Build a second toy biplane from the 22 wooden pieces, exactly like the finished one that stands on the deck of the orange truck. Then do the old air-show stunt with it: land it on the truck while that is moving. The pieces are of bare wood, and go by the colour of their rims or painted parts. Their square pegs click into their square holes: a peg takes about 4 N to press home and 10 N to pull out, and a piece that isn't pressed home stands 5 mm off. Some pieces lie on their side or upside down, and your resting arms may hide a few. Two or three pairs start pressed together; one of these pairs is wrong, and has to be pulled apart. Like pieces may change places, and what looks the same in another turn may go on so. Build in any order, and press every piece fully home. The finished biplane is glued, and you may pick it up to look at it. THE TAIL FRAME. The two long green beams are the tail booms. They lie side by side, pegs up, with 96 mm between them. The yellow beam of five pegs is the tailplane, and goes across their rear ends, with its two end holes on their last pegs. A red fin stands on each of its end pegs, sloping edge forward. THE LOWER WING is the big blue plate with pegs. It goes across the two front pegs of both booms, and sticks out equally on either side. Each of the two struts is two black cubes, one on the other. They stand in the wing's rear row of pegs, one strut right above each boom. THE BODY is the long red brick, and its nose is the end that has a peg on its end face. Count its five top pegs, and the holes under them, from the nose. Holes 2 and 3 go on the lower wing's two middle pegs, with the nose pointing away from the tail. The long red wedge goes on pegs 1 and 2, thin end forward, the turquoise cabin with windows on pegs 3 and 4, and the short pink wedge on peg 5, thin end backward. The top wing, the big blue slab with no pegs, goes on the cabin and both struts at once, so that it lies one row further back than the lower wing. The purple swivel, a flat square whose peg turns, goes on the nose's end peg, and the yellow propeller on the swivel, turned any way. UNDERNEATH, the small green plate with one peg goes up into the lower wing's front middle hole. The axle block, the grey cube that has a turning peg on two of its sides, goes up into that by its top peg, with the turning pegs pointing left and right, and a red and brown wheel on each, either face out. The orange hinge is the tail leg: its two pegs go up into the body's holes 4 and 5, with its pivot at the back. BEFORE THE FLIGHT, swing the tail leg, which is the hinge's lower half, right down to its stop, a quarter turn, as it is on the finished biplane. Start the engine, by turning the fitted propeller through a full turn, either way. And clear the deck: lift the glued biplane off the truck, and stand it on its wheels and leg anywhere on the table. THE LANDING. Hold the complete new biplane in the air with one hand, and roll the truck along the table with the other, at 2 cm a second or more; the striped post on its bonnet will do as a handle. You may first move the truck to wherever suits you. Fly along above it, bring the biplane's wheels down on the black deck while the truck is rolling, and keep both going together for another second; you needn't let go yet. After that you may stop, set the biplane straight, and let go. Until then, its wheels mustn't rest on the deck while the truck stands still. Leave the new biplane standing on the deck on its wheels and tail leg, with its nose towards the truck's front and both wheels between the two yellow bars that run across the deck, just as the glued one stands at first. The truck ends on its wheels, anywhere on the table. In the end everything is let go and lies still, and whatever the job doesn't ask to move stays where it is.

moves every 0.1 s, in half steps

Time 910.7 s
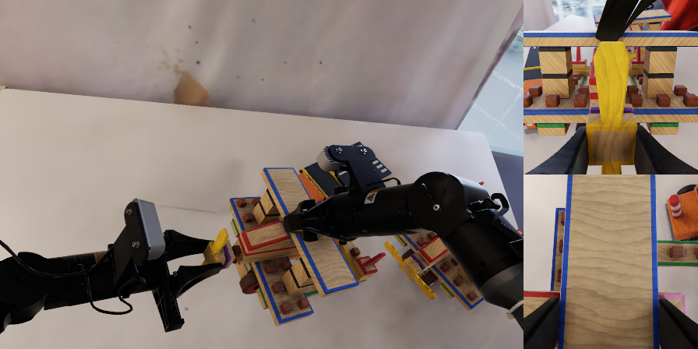C553 R514616319446577535584543534063 L481615304583543535537503407031

L499500506498500500490
L501502506
L503504504
L502504502
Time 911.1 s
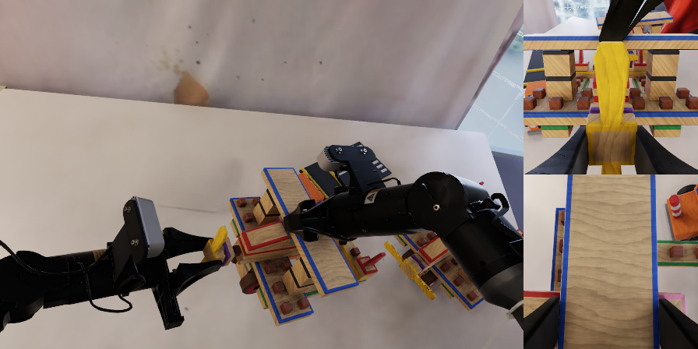C553 R514616319446577535584543534063 L481614305583542536538504408031

hold
hold
L502504500
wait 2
L500506500496502501490
L498510500
L498508498
L500506498
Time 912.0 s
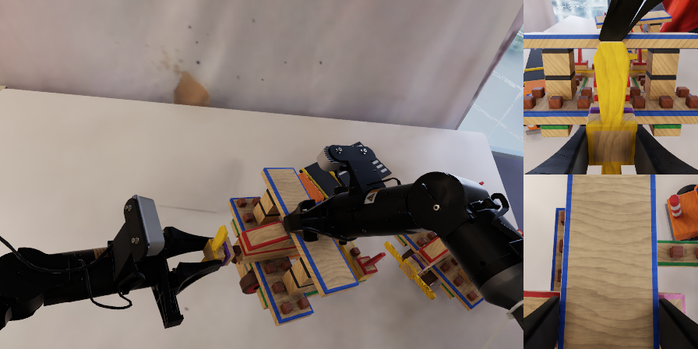C553 R514616319446577535584543534063 L481615305584543535537503407031

L502508500
L504508499
L506510499
L504508501
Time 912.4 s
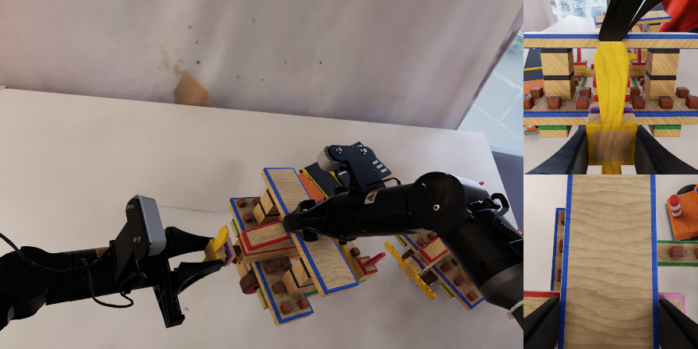C553 R514616319446577535584543534063 L482615305584543534537502407031

L504508499
L502508500
L502510500
L500512500
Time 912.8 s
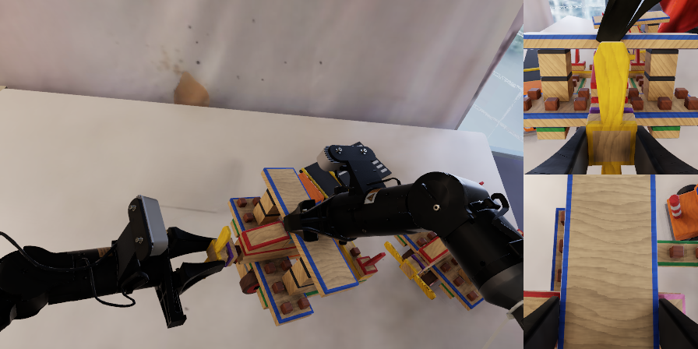C553 R514616319446577535584543534063 L482615305584543534536502407031

L498510502
L497510505
L499506504
L503502504
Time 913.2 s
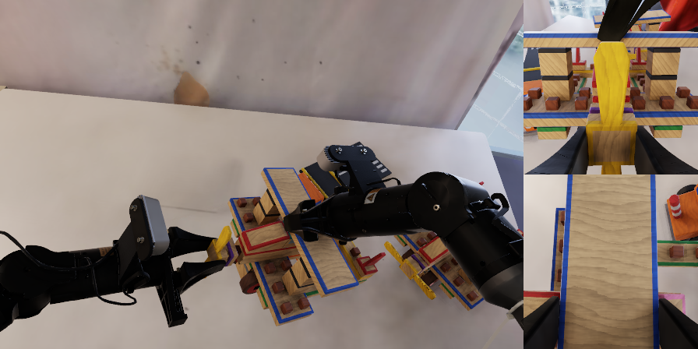C553 R514616319446577535584543534063 L482616306584543534536502407031

L504502499
L503500495
L501506494
L499512496
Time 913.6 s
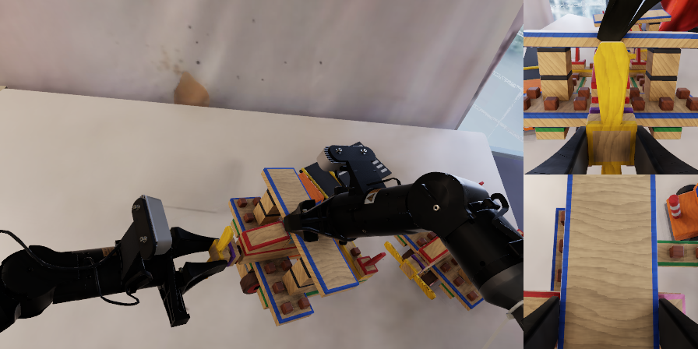C553 R514616319447577535584542534063 L483616306584543534537501407031

L498512498
L496510503
L498510502
L500510500
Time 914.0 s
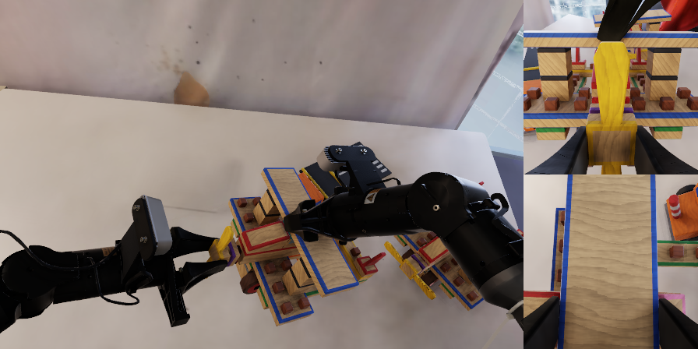C553 R514616319447577535584542534063 L483616306584543534536502407031

L500508500
L500508500
L498508500
L498508500
L500508500
L500506500
L498506498
L498504498
L500506498
L500506500
L498506500
L498504500
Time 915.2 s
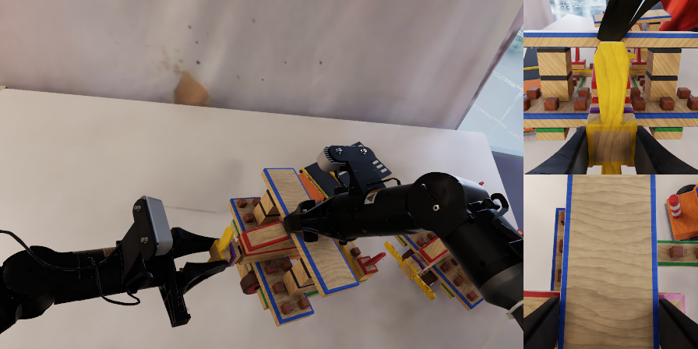C553 R514616319447577535584542535063 L483616306584543534537502407031

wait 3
R500502500 L504500501
R500504500 L508498503502500498490
R491500495496500503490 L511500505
R485496492495498507490 L513500504
R474490487495496511490 L511500507499500504490
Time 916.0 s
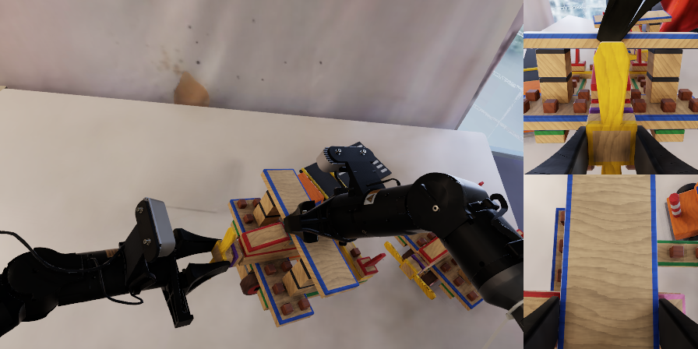C553 R514617319447577535584542535063 L484617306584542534537502407031

R465486483494496513490 L511502507495500509490
R463486481494496515490 L509502505499496504490
R463484479494496515490 L507500505504492499490
R465484481494496515490 L505500505505496491490
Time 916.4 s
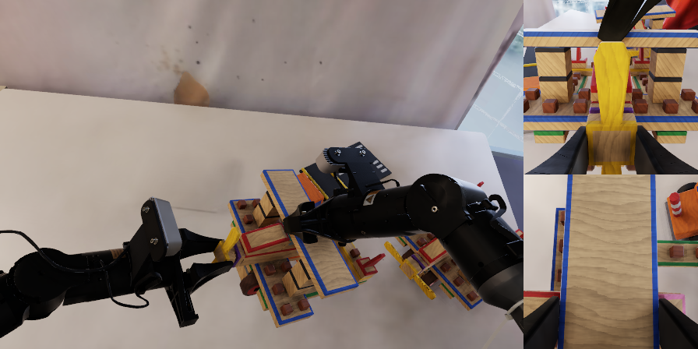C553 R514617319447577535584542535063 L485618306582544535538502408031

R465482481494496515490 L503500504504502487490
R465482481492496515490 L503496506499508492490
R465482479492496515490 L503494508496510501490
R465482479492496515490 L503496506495502505490
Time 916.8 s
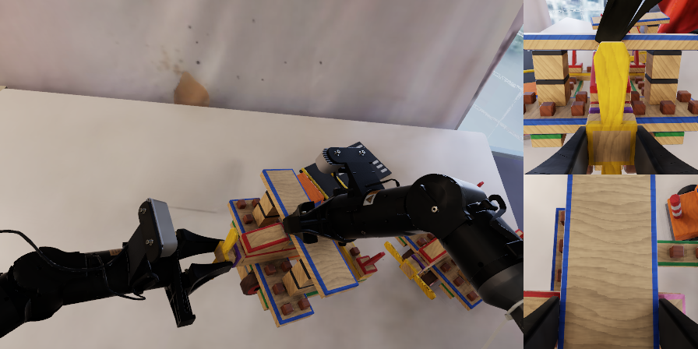C553 R513617319447577535584542536063 L485618306585541533536501407031

R465482479492496515490 L505496503499496504490
R474486483493496511490 L503496504
R480488487495498509490 L502494502
R485490490495498507490 L502492502
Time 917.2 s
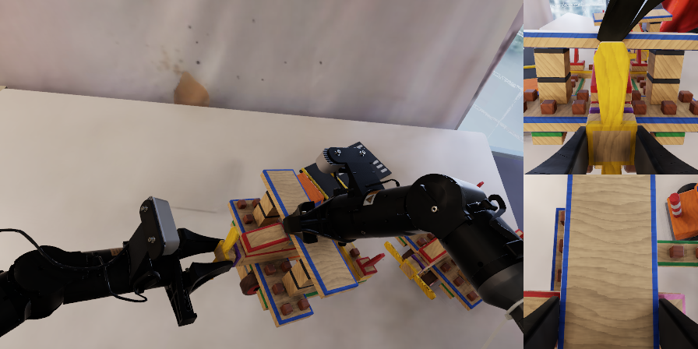C553 R514617319446577535584542535063 L485618306584543534537500407031

R489492491497498505490 L500492502
R493494495497500505490 L500492502504500499490
R495494497 L500492502
R498496498498500500490 L500492502
R502498500500500498490 L500494502
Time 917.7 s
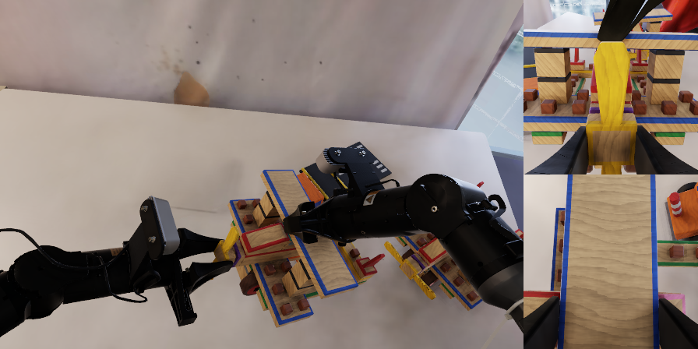C553 R514617319447577534584543534063 L485618306584543533537500407031

L500494502
L500496502
L500494502
L500494502
L501496504
L501496504
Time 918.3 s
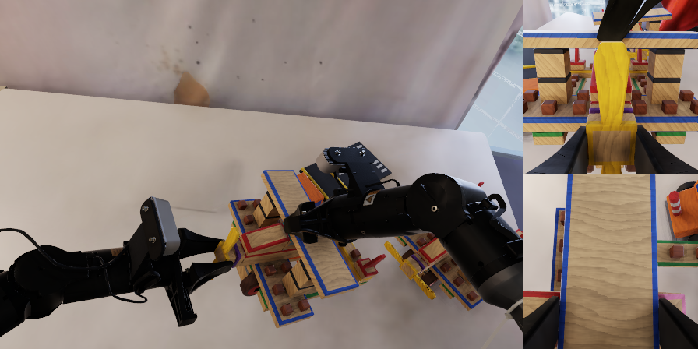C553 R514617319447578534584542534063 L485618306584543533537501407031

L501496504
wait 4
R502504500
R502506500 L500500500
R506508503499500496490
R510510503499500494490 L500498500
R513510504501502494490
R510510503
R510510503
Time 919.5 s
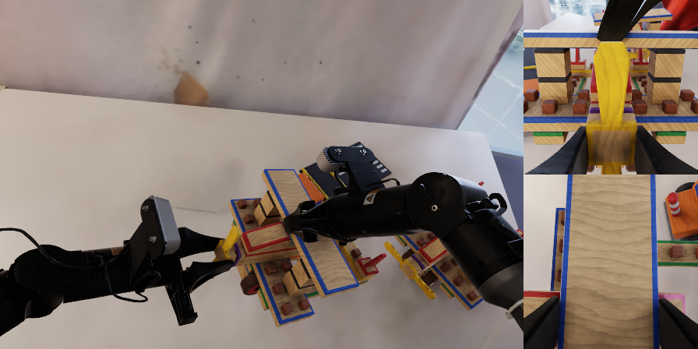C553 R514617319447578534584542534063 L485618306584543534537501407031

R510510503
R510510503
R510508503
R510508503
R508508503
R508508503
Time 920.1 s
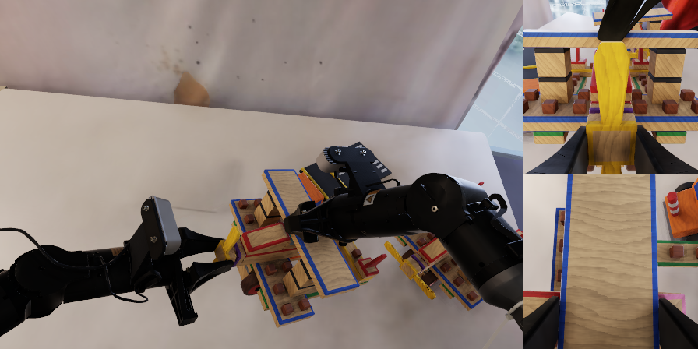C553 R514617319448578535584542534063 L485618306584544534537501407031

R506506503
R506506503
R500504502498498500490
R496500499
R491498495497498505490
R489498495
R491500495
R491500495
R492500497
R492500497
R491500495
R492498497
R494500497
R494500497
R494500497 L502500500483492492490
R494498497 L502500500466484485490
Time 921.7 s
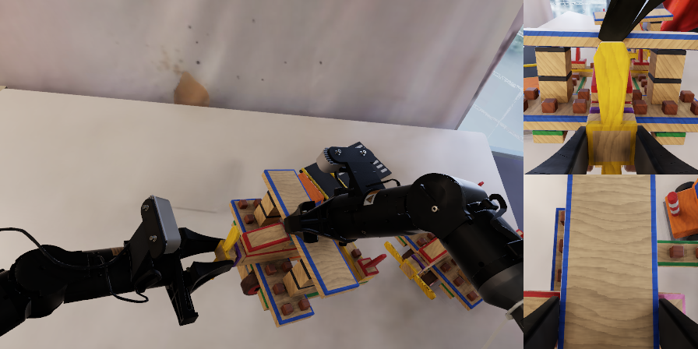C553 R514617319447578535584542534063 L485618306583544534538500407031

R495498497 L500500500435468470490
R495498497 L500500500412456462490
R495498497 L502500500397450456490
R495498497 L500500500393446454490
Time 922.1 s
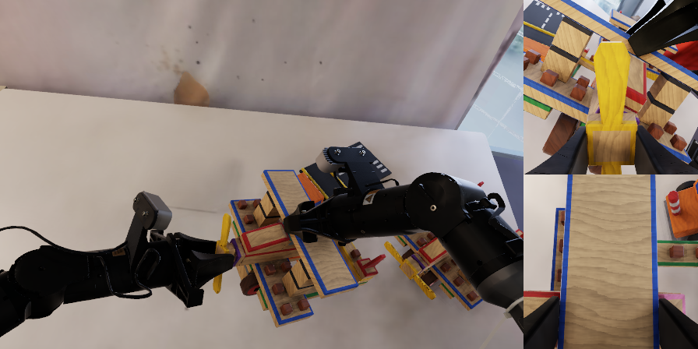C553 R514617319447578534584543534063 L485618306584543533553450432031

R497498496 L500500502393446454490
R500496498 L500500502391446454490
R500496498 L501500504393446454490
L501500504393446454490
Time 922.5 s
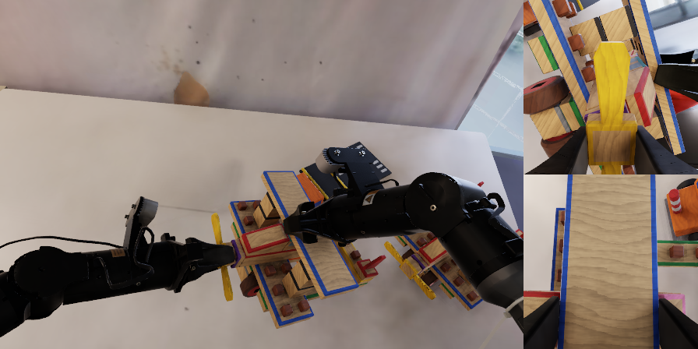C553 R514618319447578533584543534063 L485618306584543533548413491031

L499500504393446456490
L499500506393444456490
L499502506393444456490
L499502506393446456490
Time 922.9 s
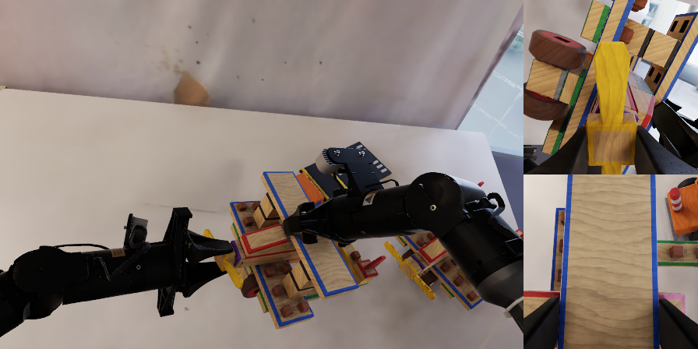C553 R514618319447578533584543534063 L485617306584543533519419556031

L497502508395446458490
L499502506395446458490
R500496502 L499504506393446458490
R500496502 L499504506393446458490
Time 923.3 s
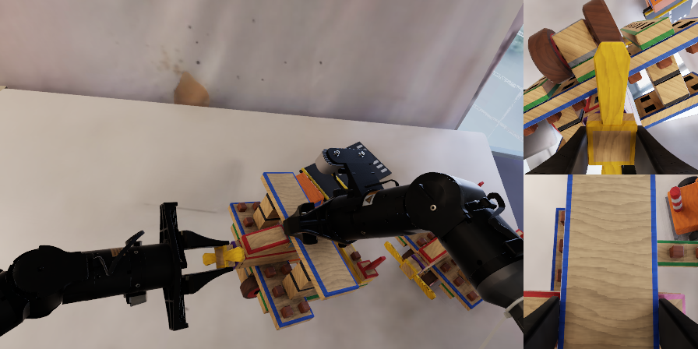C553 R514618319447578533584543534063 L485617306584543533481465592031

R500498502 L499504506393446458490
L499504506393446456490
L499506504410456464490
L501506504427464472490
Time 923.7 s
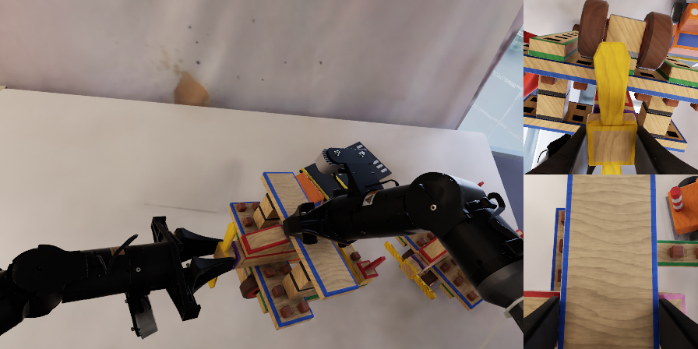C553 R513618318447578533584543533063 L485617306584543534454522586031

L501506504455478484490
L500506502477488491490
L500506502492496497490
L500508502
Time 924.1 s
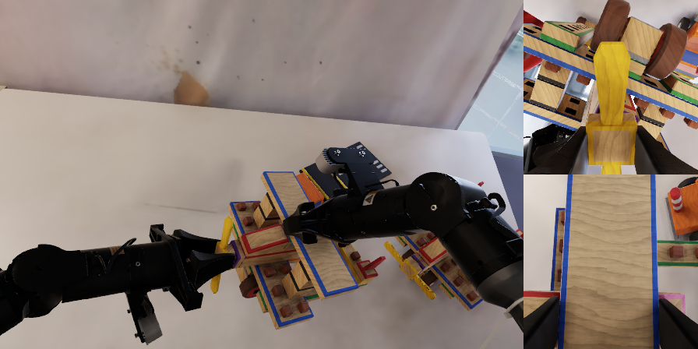C553 R513617319447578533584543533063 L485617307584543534449536578031

L500506502
L500508500
L500508500
L500508500
